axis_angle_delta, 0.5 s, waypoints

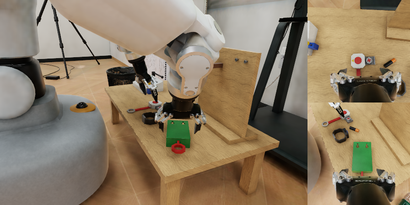R 429 -308 275, 23 45 -86, 88 -47 -1, 85. L 468 -11 271, 34 3 -94, 9 -100 0, 100. Camera 162 -740 559, 37 85 -36, 92 -40 0

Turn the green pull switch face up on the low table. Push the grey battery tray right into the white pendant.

right position: 0.7 1.0 -0.6; rotation: -0.36 -0.40 -0.84 0.8; gripper: 8.6
left position: 1.5 0.0 -1.1; rotation: -0.19 -0.17 0.97 0.9; gripper: 10.1
